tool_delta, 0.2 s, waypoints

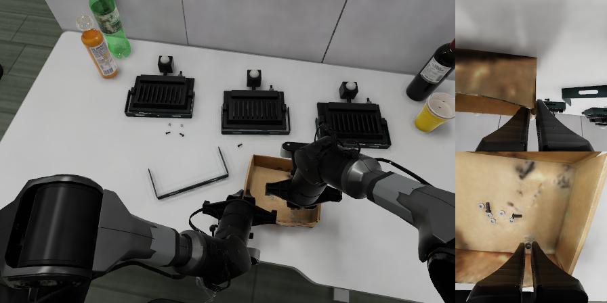R 148 655 210, 1 100 0, 99 -1 -11, 6. L 36 655 225, 18 68 71, -98 8 17, 6. Camera 705, 0 89 45, 100 0 0

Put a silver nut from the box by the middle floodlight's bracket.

R502496492501501500495 L500500500500500500497
